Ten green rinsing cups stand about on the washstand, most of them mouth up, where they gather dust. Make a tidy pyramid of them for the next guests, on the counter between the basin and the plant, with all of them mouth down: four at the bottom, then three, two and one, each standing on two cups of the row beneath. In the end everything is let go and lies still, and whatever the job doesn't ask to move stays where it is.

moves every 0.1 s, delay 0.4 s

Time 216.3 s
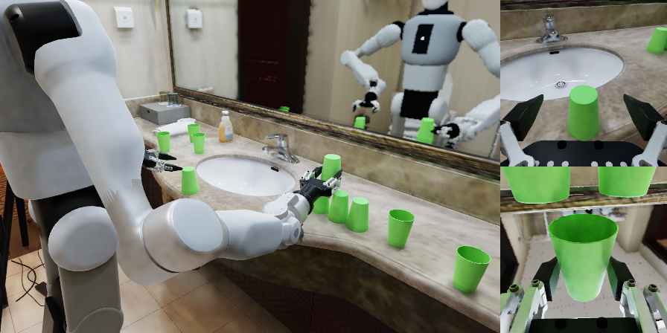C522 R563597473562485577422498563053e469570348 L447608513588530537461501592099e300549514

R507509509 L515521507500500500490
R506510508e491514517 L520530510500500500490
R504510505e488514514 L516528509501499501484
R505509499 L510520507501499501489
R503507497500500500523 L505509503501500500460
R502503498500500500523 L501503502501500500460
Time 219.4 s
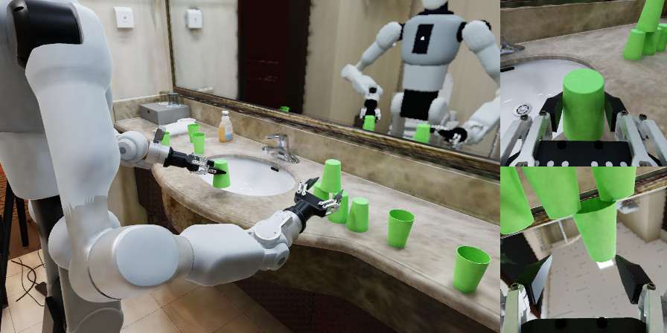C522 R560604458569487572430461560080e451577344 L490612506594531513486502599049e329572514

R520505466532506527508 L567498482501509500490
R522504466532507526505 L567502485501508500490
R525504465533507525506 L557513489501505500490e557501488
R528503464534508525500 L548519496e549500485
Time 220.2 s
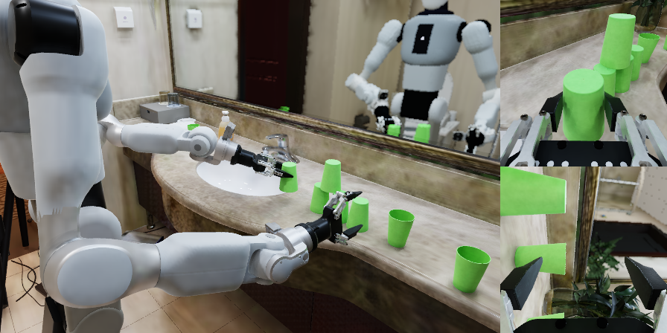C522 R574608433587495550499400490097e436584352 L542611491595529489512501599049e377579511

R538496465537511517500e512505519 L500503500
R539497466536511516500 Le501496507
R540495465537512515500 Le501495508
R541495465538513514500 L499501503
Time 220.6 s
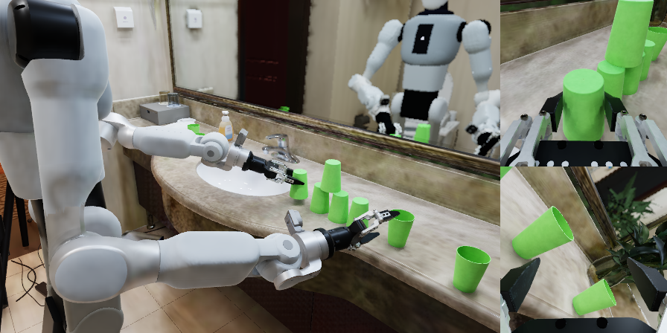C522 R587608419594499535522423440100e435587361 L546615491594531489512501599049e384578509

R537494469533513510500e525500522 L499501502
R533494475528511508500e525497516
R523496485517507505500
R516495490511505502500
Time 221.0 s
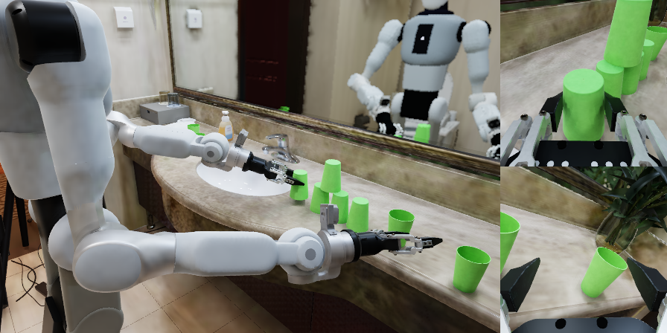C522 R603606404598506521522471407100e441589370 L546615491594531488512501599049e384577510

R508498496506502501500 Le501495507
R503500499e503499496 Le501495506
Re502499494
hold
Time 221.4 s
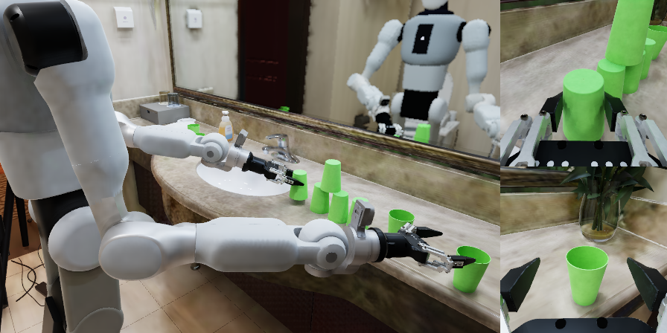C522 R612604396599508511511499401100e447589375 L546616491594531489512501599049e384577511

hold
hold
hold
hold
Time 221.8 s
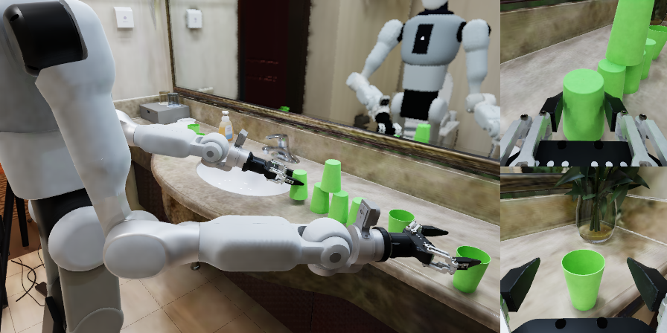C522 R613604395599509511511502401100e449588376 L546616492594531489512501599049e384576512

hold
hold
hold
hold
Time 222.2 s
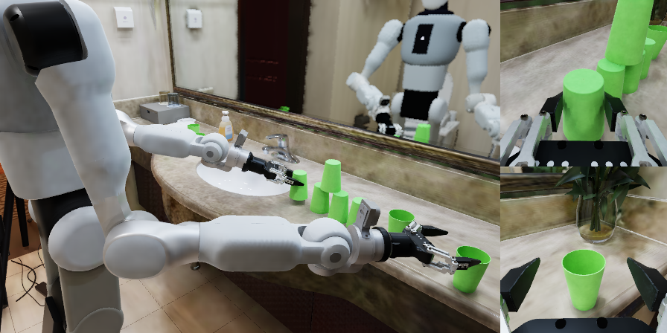C522 R613604395599509511511502401100e449588376 L546616491594531489512501599049e385576512

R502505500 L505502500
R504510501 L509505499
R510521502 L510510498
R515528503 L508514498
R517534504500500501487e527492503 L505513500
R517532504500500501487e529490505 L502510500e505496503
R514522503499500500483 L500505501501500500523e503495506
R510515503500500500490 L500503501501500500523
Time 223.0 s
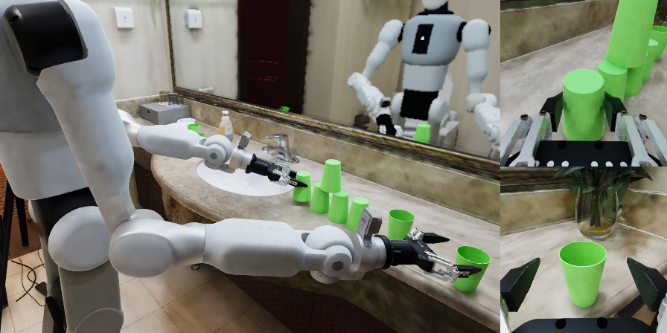C522 R616612395599508511510502401100e453587376 L550618491595530489512502599049e388575511

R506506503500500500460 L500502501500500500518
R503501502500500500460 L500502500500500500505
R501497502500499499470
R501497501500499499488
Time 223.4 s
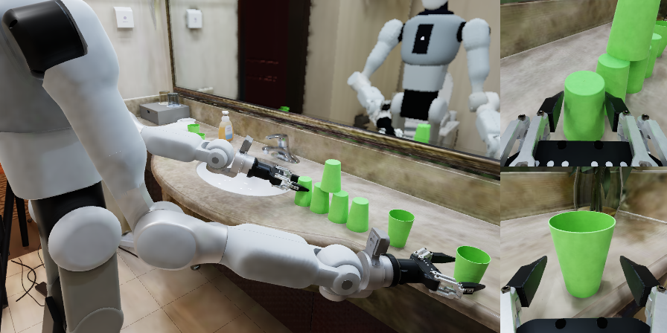C522 R621622396599509510510502401082e461585378 L550620491595530489512501599066e389575511

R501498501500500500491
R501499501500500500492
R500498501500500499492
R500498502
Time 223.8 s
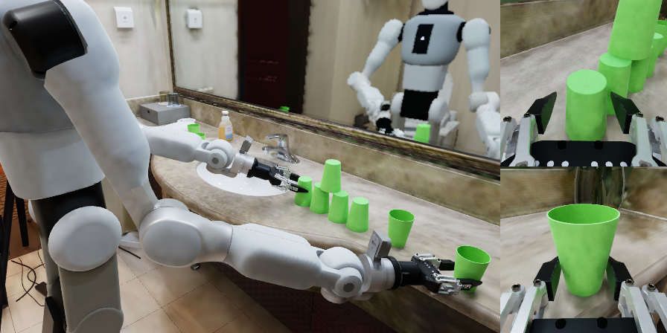C522 R622623396599509511511502401050e463584379 L550620491595530489512501599070e389575511

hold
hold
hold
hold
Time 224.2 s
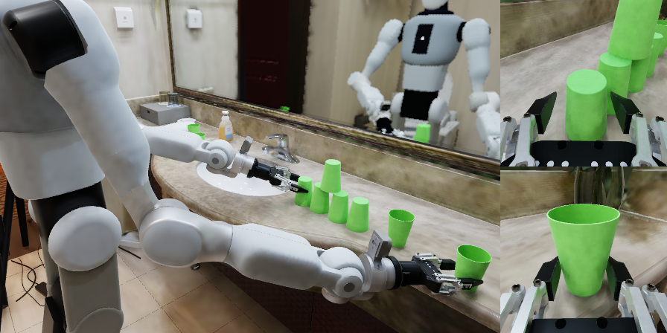C522 R622622396599509510510501401050e462584379 L550620491595530489512501599070e389575511

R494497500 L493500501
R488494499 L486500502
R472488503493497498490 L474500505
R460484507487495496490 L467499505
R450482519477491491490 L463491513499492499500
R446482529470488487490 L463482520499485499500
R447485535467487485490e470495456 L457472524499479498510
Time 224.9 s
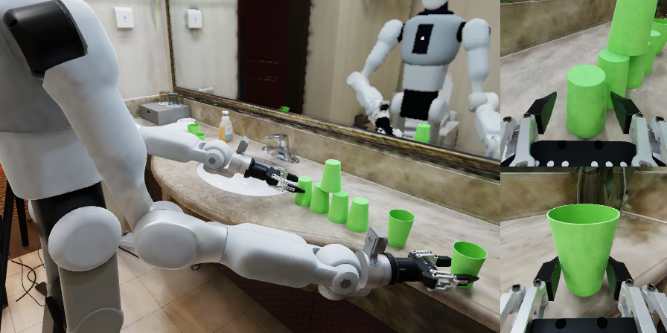C522 R617619397599508511511498401050e456586376 L545621491595531489512501599070e383576513

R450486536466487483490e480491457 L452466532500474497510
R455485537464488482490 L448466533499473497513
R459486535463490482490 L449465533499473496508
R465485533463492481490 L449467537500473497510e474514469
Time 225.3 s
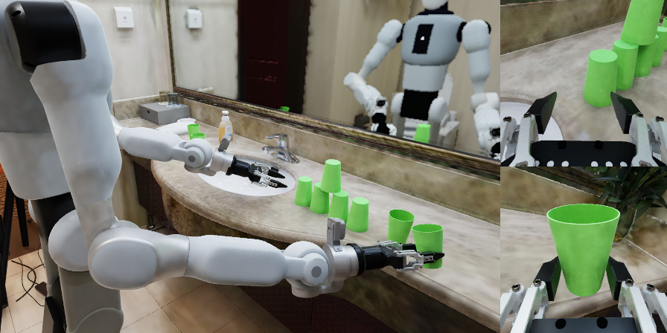C522 R597612408597499523520457412050e443587365 L530616503595530509491500600073e368579513

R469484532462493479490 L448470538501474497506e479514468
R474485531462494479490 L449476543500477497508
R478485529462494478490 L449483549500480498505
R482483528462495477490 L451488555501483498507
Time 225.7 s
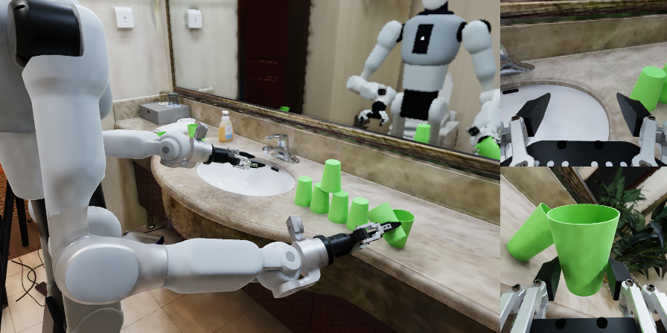C522 R581607423592491539512414451050e439583352 L509604520585527546452500588087e354583505

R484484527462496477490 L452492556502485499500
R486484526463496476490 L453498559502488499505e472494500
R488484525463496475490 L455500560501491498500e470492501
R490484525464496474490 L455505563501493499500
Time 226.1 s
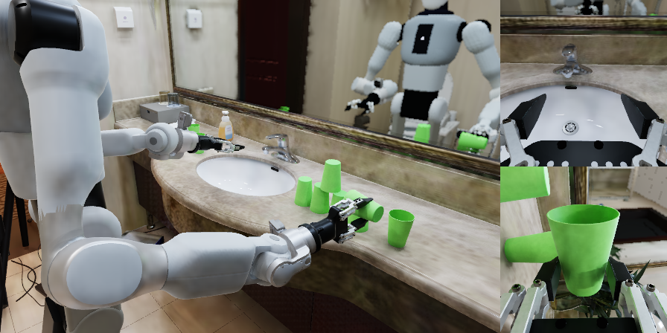C522 R573603434585489551484402506050e444578342 L489596540568523569429502570095e345585499

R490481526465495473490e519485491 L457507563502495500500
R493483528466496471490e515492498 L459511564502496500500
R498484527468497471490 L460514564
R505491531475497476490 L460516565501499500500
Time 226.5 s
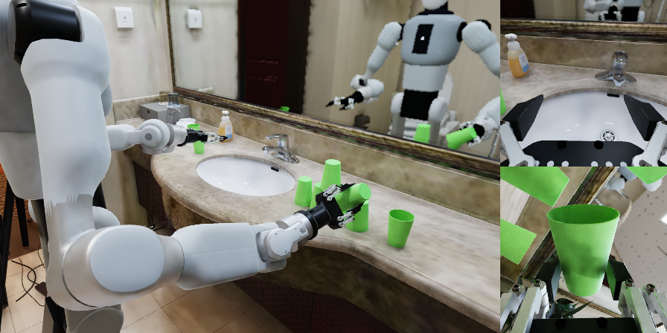C522 R569598443579491561451431553050e453570335 L471596565559521578420502560100e335581501

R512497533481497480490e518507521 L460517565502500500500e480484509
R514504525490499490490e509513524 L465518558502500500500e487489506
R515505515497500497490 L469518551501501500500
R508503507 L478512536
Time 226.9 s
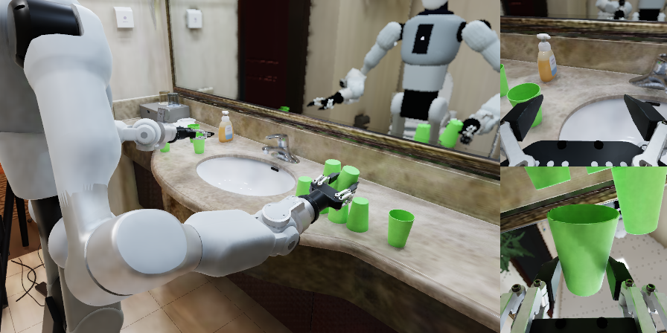C522 R569593453572492569431485571050e460567335 L457600590558518580419502558100e324574507

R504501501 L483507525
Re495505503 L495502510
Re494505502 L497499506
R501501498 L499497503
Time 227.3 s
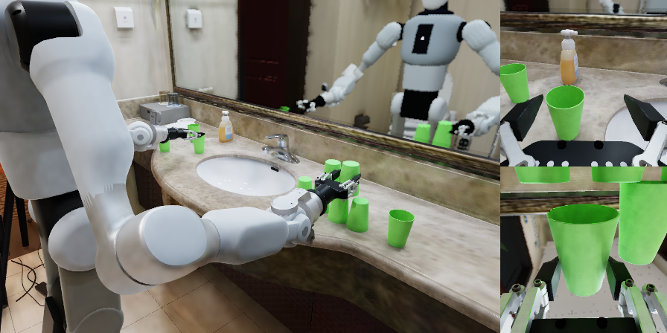C522 R574595460570492571429499570050e464570341 L446607610559517579420501560100e320570511

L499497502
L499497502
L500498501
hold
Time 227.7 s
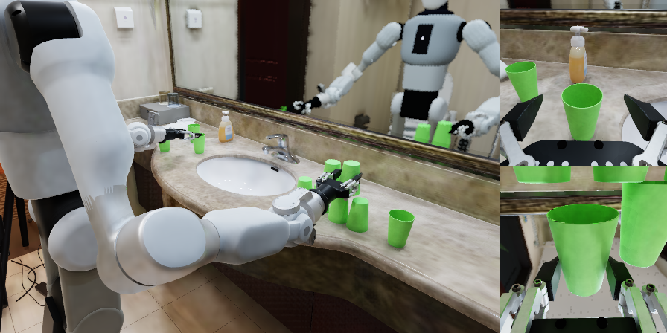C522 R573594461570492571429499570050e464570342 L445608611559517579420501560100e319569511

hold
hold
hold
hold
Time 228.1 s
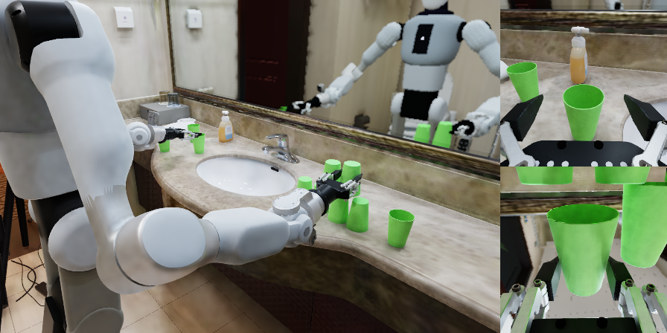C522 R574595460570492571429499570050e464571343 L444608612559517579420501560100e320569512

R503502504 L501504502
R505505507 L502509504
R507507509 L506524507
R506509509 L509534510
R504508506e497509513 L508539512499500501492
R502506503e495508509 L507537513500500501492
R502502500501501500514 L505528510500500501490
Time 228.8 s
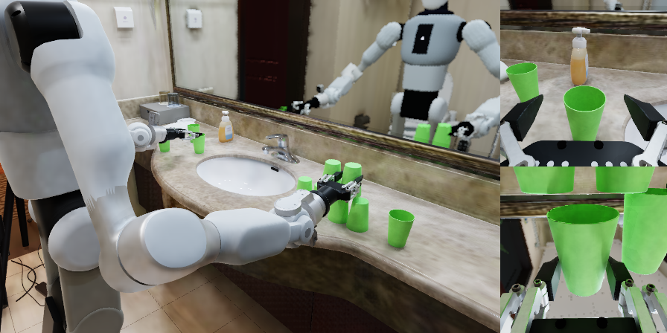C522 R575597462570492571429499570050e463572345 L446610614559516579420502560100e323570512

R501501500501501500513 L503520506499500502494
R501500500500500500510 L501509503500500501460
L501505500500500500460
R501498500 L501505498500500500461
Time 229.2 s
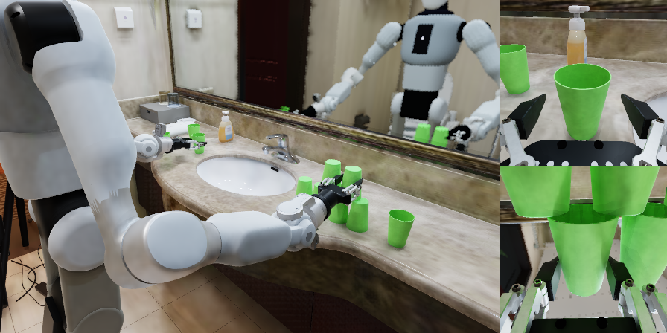C522 R576600463570492571429499570052e463574349 L450623618560516579420502560092e330574512

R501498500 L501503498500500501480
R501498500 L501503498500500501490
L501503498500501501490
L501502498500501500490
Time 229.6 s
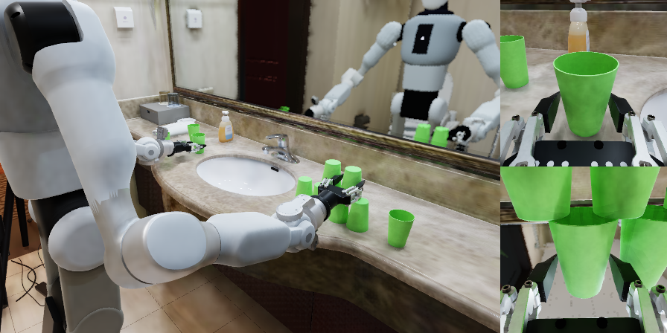C522 R576600463570492571429499570062e463575349 L450625620559516579420502560051e333575512

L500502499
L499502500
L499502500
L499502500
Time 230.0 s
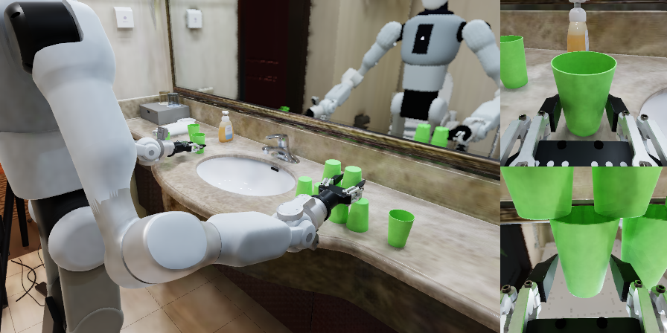C522 R576600463570492571429499570062e463575349 L450625619559516579420501560051e333575512

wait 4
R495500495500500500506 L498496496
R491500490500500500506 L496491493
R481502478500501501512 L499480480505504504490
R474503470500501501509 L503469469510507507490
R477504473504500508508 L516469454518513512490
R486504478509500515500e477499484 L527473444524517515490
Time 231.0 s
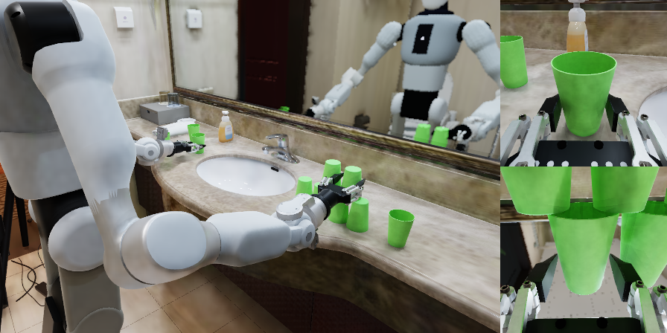C522 R575599462570492571429499570066e461574346 L449625618559517579420501560051e330574512

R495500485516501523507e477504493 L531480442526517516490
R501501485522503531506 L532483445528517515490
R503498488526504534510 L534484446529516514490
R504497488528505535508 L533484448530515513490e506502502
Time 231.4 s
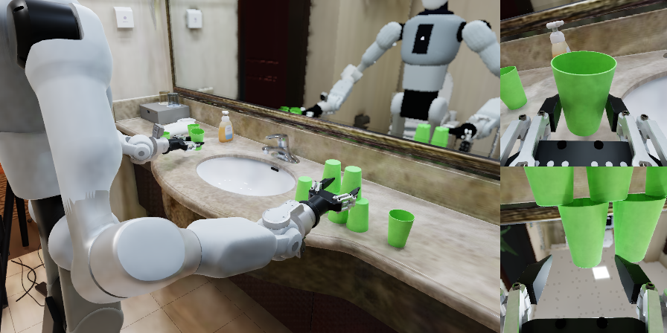C522 R567600453571494570430486570076e455572338 L453615601569510572433471568051e323570513

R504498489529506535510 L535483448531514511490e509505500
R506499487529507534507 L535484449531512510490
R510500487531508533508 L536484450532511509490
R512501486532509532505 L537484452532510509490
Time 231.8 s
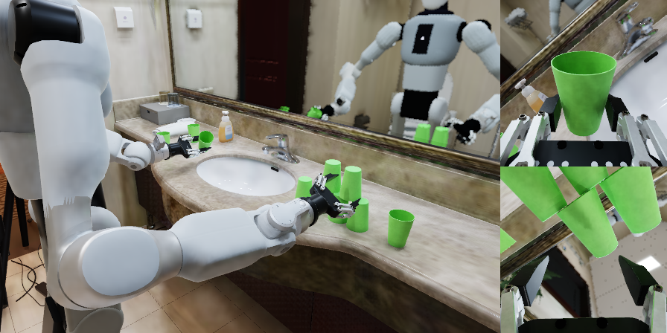C522 R567600449575505566454432557087e447574338 L465610579583499555460429559051e323568515

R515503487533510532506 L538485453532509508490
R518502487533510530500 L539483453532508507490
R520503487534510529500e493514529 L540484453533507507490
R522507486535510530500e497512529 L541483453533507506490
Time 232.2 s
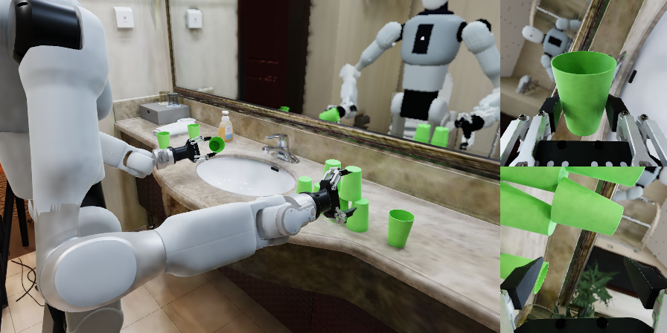C522 R569601445576514563501402520096e440579344 L479606558592490538480405523051e328570517

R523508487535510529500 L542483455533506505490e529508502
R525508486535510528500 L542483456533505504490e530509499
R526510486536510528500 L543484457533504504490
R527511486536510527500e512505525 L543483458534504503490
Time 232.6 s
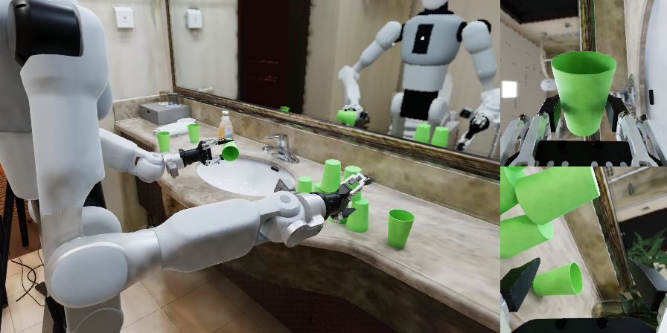C522 R575601442578517561543415469100e436585355 L494601538596486522491403476051e338571520

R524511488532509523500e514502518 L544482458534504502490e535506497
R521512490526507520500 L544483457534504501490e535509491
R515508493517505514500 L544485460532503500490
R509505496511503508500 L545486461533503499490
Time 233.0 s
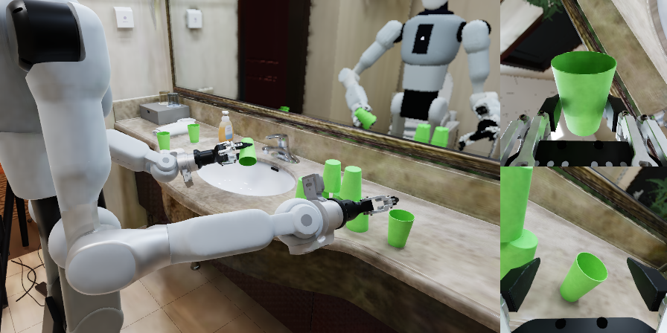C522 R585602437579516560561466428100e438589367 L511595519598484508494427432051e351574520

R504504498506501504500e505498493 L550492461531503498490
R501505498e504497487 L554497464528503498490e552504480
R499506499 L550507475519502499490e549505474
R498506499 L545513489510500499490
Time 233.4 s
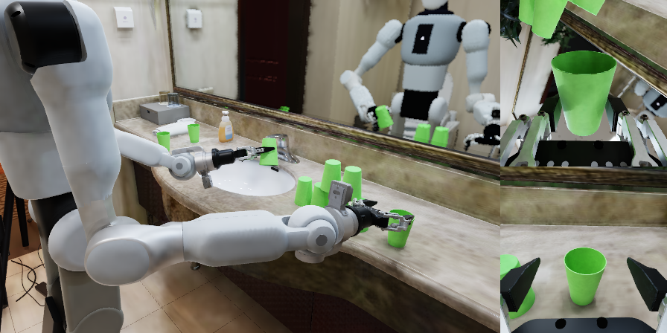C522 R592603434580515559559499420100e442589372 L529589501599484495490468406051e368575518

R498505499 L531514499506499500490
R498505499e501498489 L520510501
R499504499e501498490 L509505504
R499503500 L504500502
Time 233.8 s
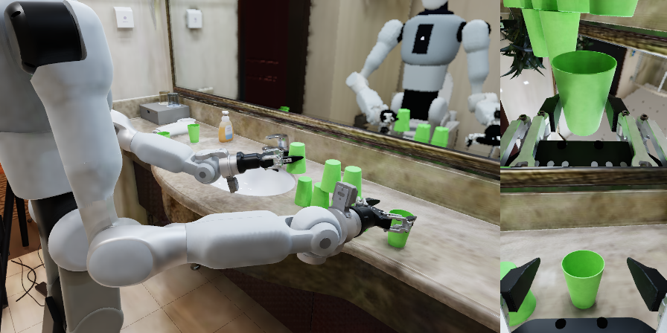C522 R593603434580515559559502419100e444589370 L548590488598483486485497401051e386576511

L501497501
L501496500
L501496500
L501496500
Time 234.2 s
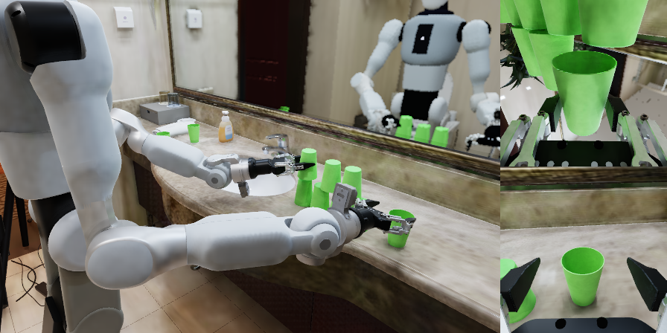C522 R592604434579516559559502419100e444588368 L553594488598484486486499401051e393575508

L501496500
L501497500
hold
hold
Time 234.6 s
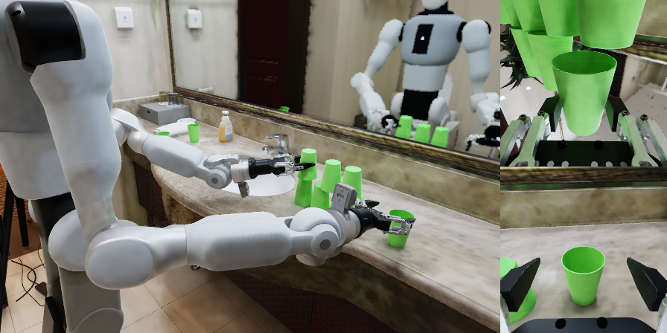C522 R592604434580515559559502419100e444588368 L553593488598484486486499401051e393575508

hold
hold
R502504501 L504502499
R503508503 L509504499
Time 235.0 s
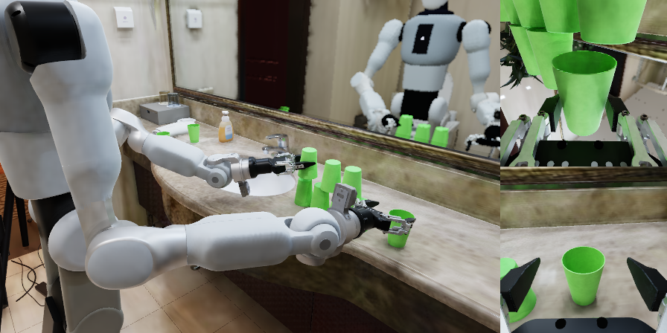C522 R592604433580516559559502419100e444588368 L553593488598484486486499401051e394575507

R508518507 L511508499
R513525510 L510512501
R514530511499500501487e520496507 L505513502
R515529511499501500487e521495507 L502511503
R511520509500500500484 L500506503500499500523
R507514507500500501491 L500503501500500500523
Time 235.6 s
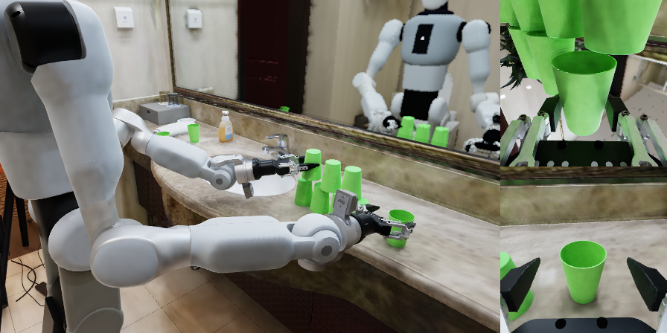C522 R595611435580515559559502419100e447588370 L557595487598484486486499401051e398574505

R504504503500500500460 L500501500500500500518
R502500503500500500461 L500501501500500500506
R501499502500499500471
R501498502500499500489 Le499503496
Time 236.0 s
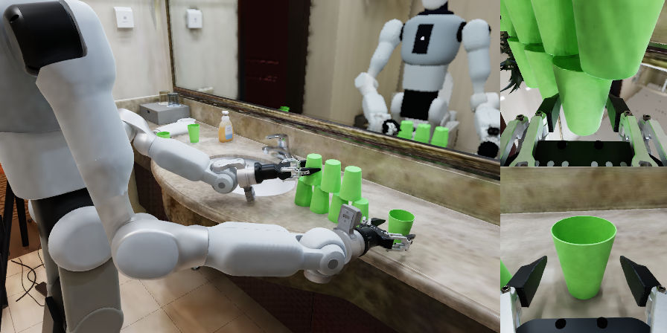C522 R599621438580516558558502419082e453587372 L558597487598484486486499401068e400574503

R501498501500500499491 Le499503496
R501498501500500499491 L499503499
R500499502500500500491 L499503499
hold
